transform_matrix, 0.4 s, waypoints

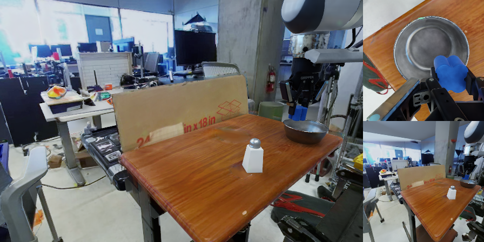R 513 -199 90, -1 1 -100, 46 89 0, 38. Camera 260 419 263, 76 -55 -34, -59 -81 -1
matrix: -0.886 0.464 -0.006 0.513 0.464 0.886 0.005 -0.199 0.008 0.002 -1.000 0.090; gripper: 0.038

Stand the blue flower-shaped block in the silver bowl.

matrix: -0.841 0.540 -0.007 0.491 0.540 0.841 -0.001 -0.209 0.006 -0.004 -1.000 0.089; gripper: 0.000
